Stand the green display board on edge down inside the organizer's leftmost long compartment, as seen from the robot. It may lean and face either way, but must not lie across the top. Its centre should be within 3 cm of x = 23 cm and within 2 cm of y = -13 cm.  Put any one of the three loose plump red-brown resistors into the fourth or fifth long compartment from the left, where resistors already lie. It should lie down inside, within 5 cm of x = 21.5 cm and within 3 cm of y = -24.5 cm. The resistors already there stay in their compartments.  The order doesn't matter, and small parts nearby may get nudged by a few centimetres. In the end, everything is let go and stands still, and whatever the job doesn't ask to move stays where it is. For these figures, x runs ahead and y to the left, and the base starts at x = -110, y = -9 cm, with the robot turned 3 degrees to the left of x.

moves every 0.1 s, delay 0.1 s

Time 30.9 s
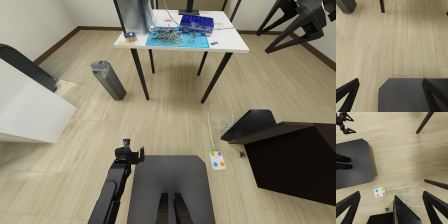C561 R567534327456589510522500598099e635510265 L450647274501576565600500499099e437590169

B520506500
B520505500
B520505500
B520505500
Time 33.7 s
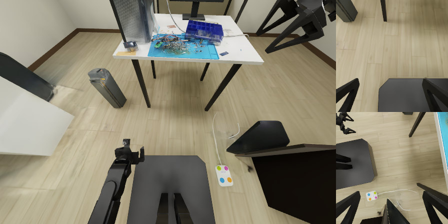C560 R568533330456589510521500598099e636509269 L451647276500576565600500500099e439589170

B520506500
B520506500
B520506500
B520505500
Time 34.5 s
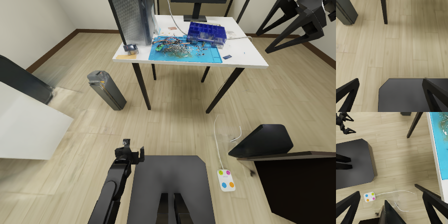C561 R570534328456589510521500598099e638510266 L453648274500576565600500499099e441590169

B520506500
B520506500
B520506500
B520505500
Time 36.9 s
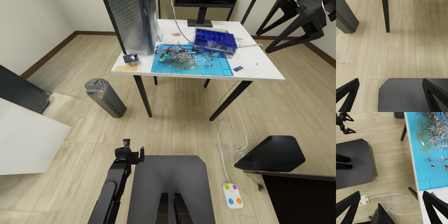C561 R565535329456589510521500598099e633510267 L448648275500576565600500499099e436591169

B520506500
B520506500
B520506500
B519505500
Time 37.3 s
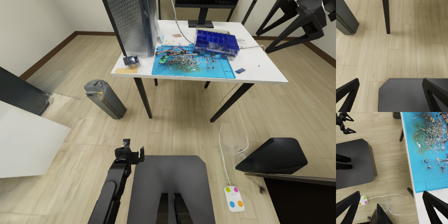C561 R566535330456589510522500598099e634511268 L449648277501576565600500499099e436591172

B519505500
B519505500
B520506500
B520506500
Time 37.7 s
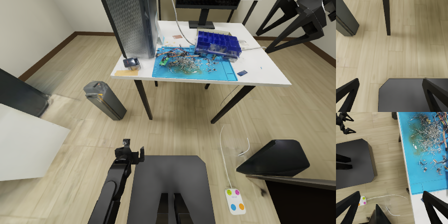C560 R569533329456589510522500598099e636509266 L452647275501576565600500498099e438590170

B520506500
B520506500
B520505500
B520505500
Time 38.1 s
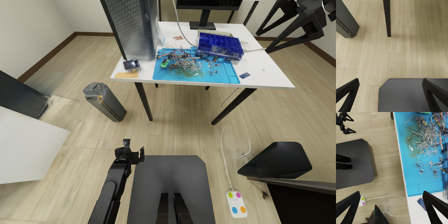C560 R570534329456589510521500598099e638510267 L453648275500576565600500499099e441590169

B520505500
B520505500
B520506500
B520506500
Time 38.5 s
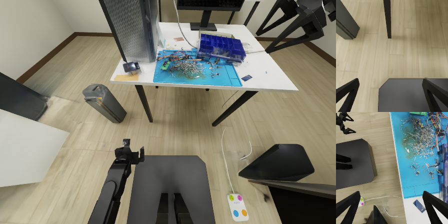C560 R570534328456589510521500598099e638510266 L453648274500576565600500499099e440590169

B520506500
B520506500
B520505500
B520505500
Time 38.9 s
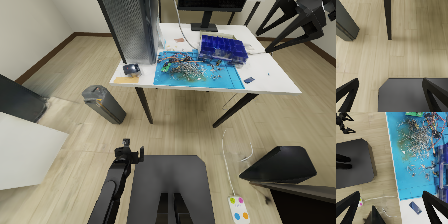C560 R569535330456589510521500598099e637511268 L452648276500576565600500499099e440591171

B520505500
B519506500
B519506500
B519506500
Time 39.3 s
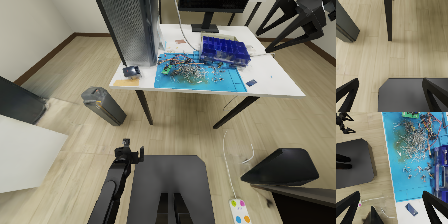C560 R568528331456589510522500598099e636504269 L451641278500576565600500499099e438584172

B520505500
B520505500
B520505500
B520505500
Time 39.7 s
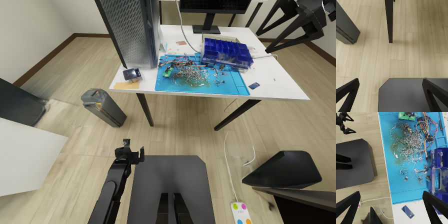C561 R569537326456589510521500598099e637513264 L452651273500576565600500499099e439593167

B520506500
B520506500
B520506500
B520506500
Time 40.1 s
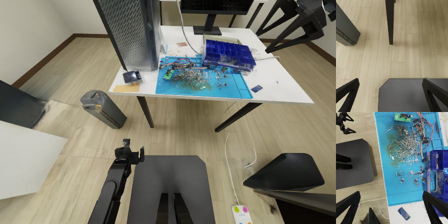C561 R568534327456589510521500598099e637510266 L452647273500576565600500499099e439590168

B520505500
B520505500
B520505500
B520506500
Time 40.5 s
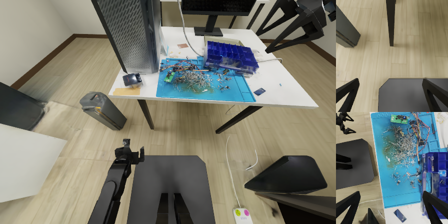C560 R568533328456589511523500597099e635509265 L450647276501576565600500498099e436589171

B520506500
B520506500
B520506500
B520505500
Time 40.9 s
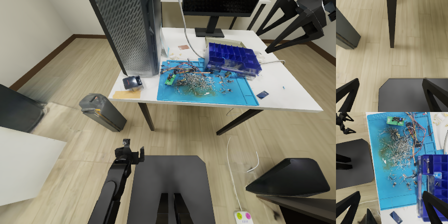C560 R569535329456589510522500598099e637511266 L452649275501576565600500498099e439591170

B519505500
B519505500
B519505500
B520506500
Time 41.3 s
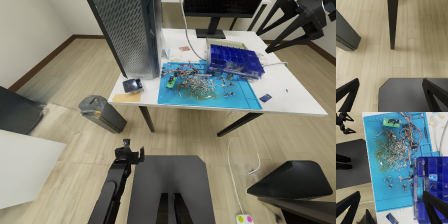C560 R569534326456589510522500598099e637510264 L452647273501576565600500499099e439590168

B520506500
B520506500
B520506499
B520505500
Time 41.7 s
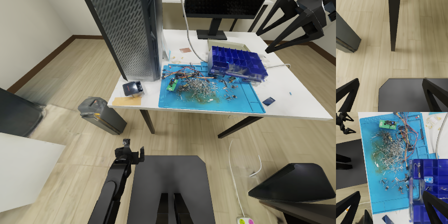C560 R567532327456589510522500598099e635508265 L450645274501576565600500498099e437588169

B520505500
B520505500
B520505500
B520506500
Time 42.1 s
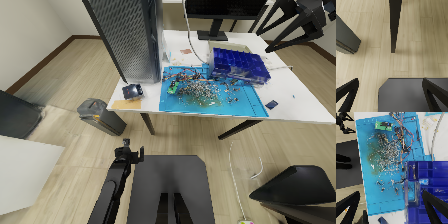C560 R568536331456589510522500598099e636512269 L452650277500576565600500499099e439593172

B520506500
B520506500
B520506500
B520505500
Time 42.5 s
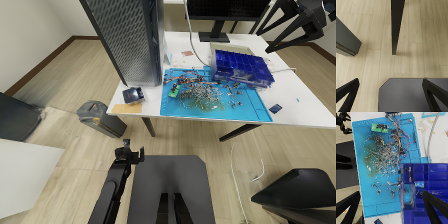C560 R568532329456589510522500598099e636508267 L451646275501576565600500499099e438588170

B520505500
B519505500
B519505500
B519506500
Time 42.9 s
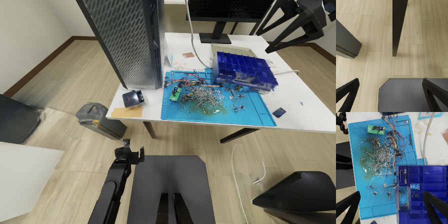C560 R570536327456589510521500598099e638512265 L453650273500576565600500499099e441592167

B515505500
B510504500
B506502500
hold
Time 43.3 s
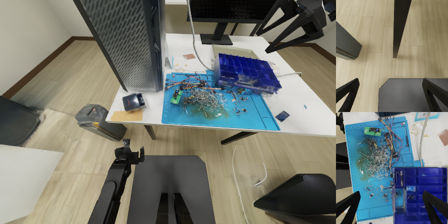C560 R566533328456589510522500598099e634509266 L449647275501576565600500499099e436590170

hold
hold
hold
R488509498500499500460
R475517496500499499460
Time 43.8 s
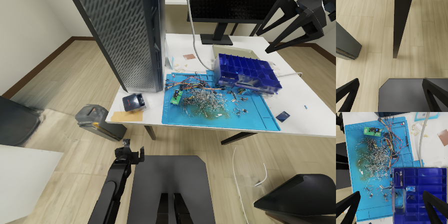C560 R566533328456589510522500598099e634509266 L449647275501576565600500499099e436590170

R468525491500497497475
R471522490499495498495e493492510
R473522490499495498500e492489510
R476519493500498496500
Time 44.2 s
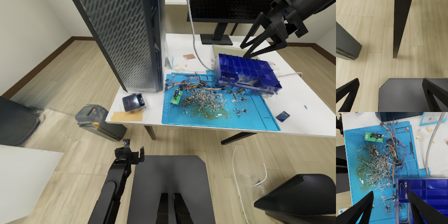C560 R556541327455589510522500598057e632510270 L449647275501576565600500499099e436590170

R467522490500496498500
R472519490500495498500
R474522489498495498500e489499515
R472524492499497498500e487499517
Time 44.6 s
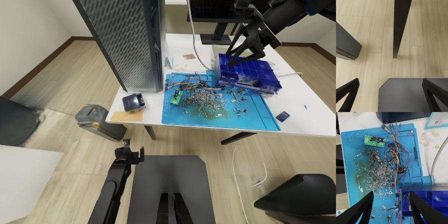C560 R546546326457590511521498598057e628509275 L449647275501576565600500499099e436590170

R467525490499496497500
R473516490500495499500
R475519489500496499500
R473525491499498498500
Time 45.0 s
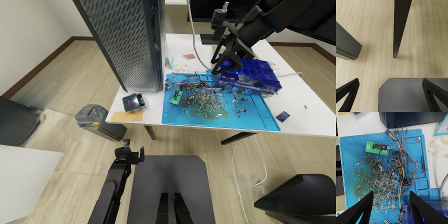C560 R537552325458590510518498598057e624509280 L449647275501576565600500499099e436590170

R465527486498495498500
R472521488499495498500
R476520489499496499500
R473523491
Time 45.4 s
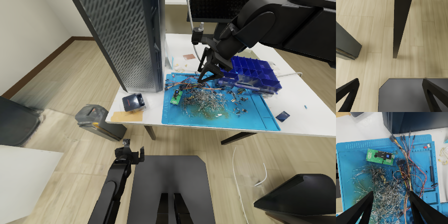C560 R526560324460591510517497598057e617512288 L449647275501576565600500499099e436590170

R468527487498496498500
R473521486498495498500
R479516490499496499500
R483515493
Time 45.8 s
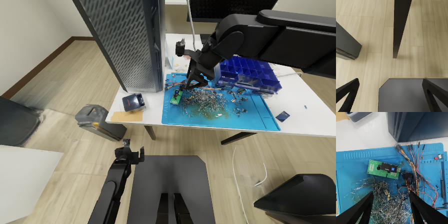C560 R517567322461592508515498599057e610515294 L449647275501576565600500499099e436590170

R483516492
R484514492
R488512494
R490511494499498499500
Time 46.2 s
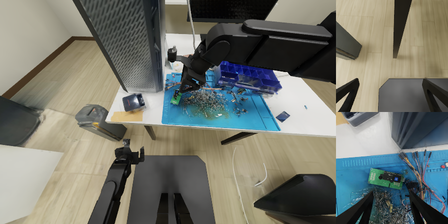C560 R511571321461592508515497599057e606518298 L449647275501576565600500499099e436590170

R491510495
R491509496
R493510496
R493510496
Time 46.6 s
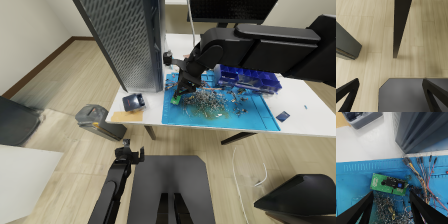C560 R509572320462592507513498599057e603519300 L449647275501576565600500499099e436590170

R494508497
R495506497
R498505499
R499506499
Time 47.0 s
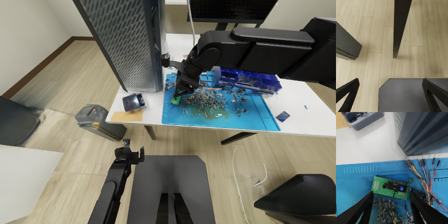C560 R507574319462592507513498599057e602520300 L449647275501576565600500499099e436590170

R498505499
R499506499
R499504499
R499502500
hold
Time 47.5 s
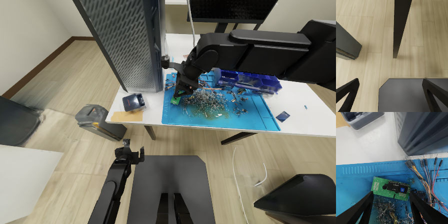C560 R507575319462592507513498599057e602521301 L449647275501576565600500499099e436590170

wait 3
R500509500501501499500
R500517501500502499500
R500518497
R500513500500501500500
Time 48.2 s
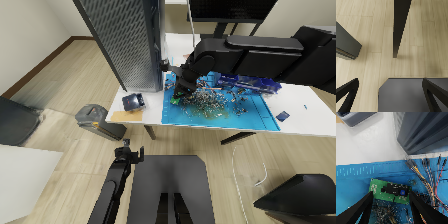C560 R507579319463592507514498599057e601523301 L449647275501576565600500499099e436590170

R500508501
R500508499
R500507499
R501508498
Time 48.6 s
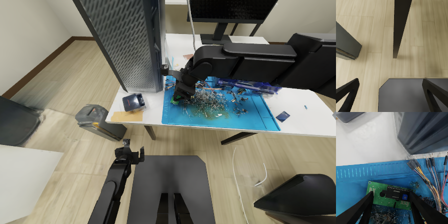C560 R506582319462592509515497599057e601525301 L449647275501576565600500499099e436590170

R500507494499501498500
R500507490498501497500
R498506483498499496500
R497506477498498495500
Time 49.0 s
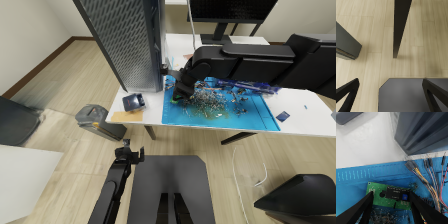C560 R506582320463592511518496598057e600525301 L449647275501576565600500499099e436590170

R496506472497497495500
R496506470497496495500
R496506471497496494500
R495506470497496494500
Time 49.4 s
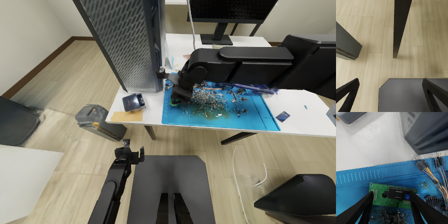C560 R505582315469594511520495598058e597525303 L449647275501576565600500499099e436590170

R495506470498496494500
R496506470497495494500
R496505470497495494500
R497505473497497494500e481486509
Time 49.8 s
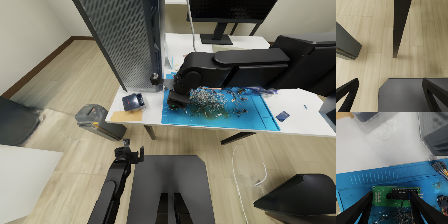C560 R503582309475596511519494598058e592524305 L449647275501576565600500499099e436590170

R498498477497496493500e480475510
R502493482496495490500
R501490491496497488500
R500489499497499486500e470463508
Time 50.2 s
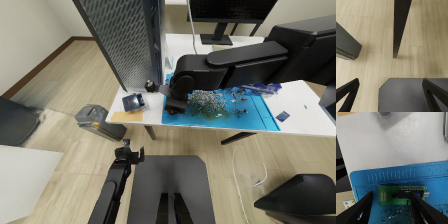C560 R502582302484599506516497599058e586519308 L449647275501576565600500499099e436590170

R497489507499500484500e461455508
R499490513500500480500
R499494510497501480500
R498495510497502481500
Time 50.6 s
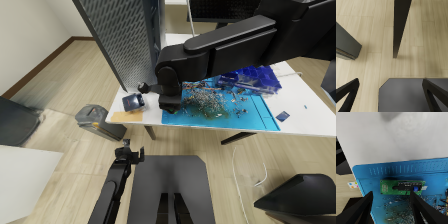C560 R502579302512599499514499599058e571505312 L449647275501576565600500499099e436590170

R498494509499502490500e474474499
R498495507e488478497
R505494506502501498500
R502497502
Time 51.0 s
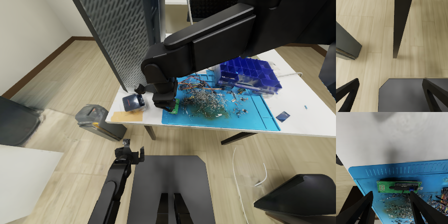C560 R501579304524597497515499599058e561500312 L449647275501576565600500499099e436590170

R502498501
R502498501
R502499500
hold
hold
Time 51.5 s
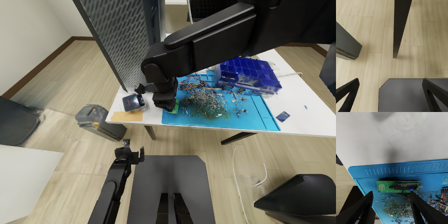C560 R502579304525597497515499599058e561500312 L449647275501576565600500499099e436590170

hold
R501500505502501501539
R501501510503502501539
R502503512503503501525e494484497
R503505513504503501506e491480496
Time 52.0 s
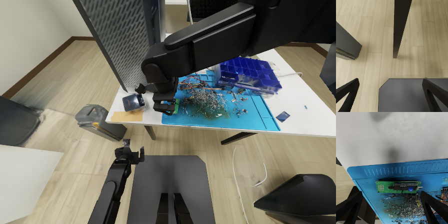C560 R501579305523597497516499599094e561499312 L449647275501576565600500499099e436590170

R504505510504502498500
R499509502
R497509498e487493498
R498509497e486492498
